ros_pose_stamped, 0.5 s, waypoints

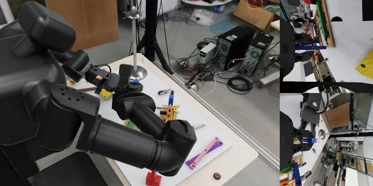R 418 95 189, 63 59 -51, 69 -73 0, 20. L 436 105 113, 69 -54 -48, 70 67 25, 40. Camera -52 -630 977, 40 59 -70, 83 -56 0
right_pose: {position: {x: 0.4183, y: 0.0951, z: 0.1891}, orientation: {x: -0.807, y: -0.321, z: -0.462, w: 0.182}}
right_gripper: {position: 0.0201}
left_pose: {position: {x: 0.4362, y: 0.1047, z: 0.1131}, orientation: {x: 0.398, y: 0.764, z: -0.095, w: 0.499}}
left_gripper: {position: 0.0395}

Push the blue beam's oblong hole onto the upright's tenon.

right_pose: {position: {x: 0.4183, y: 0.0950, z: 0.1887}, orientation: {x: -0.806, y: -0.322, z: -0.462, w: 0.182}}
right_gripper: {position: 0.0000}
left_pose: {position: {x: 0.4396, y: 0.1040, z: 0.1140}, orientation: {x: 0.396, y: 0.761, z: -0.095, w: 0.505}}
left_gripper: {position: 0.0000}
